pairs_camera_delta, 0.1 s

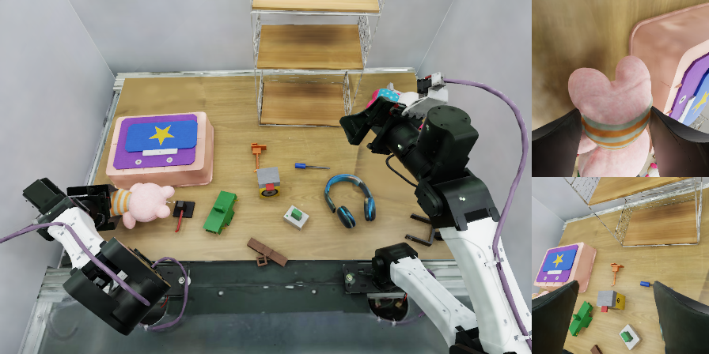R 198 -113 653, -33 -69 64, 87 5 50, 82. L -415 73 862, -15 -9 98, -6 -99 -10, 67. Camera 861, -2 -49 -87

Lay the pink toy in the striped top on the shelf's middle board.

R: position x=-9 y=+10 z=+4 rotation rx=-1.2 ry=-1.4 rz=-4.8 | L: position x=+15 y=-29 z=-34 rotation rx=+0.9 ry=+0.5 rz=+0.2 grip=-41
